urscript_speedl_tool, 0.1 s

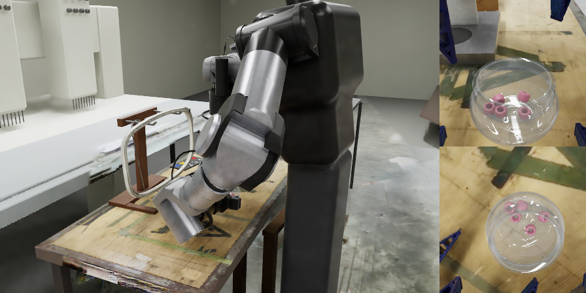R 21 401 1052, -1 100 0, 95 1 32, 85. L 6 465 1017, 36 21 91, 93 -1 -36, 93. Camera 497, 0 30 95, 100 0 0

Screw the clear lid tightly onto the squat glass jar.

speedl(in_tool([0.002, 0.001, -0.012, 0.00, 0.00, 0.00]), a=5) # right
rq_move(43) # right
speedl(in_tool([0.003, -0.004, -0.023, 0.00, 0.00, 0.00]), a=5) # left
rq_move(24) # left
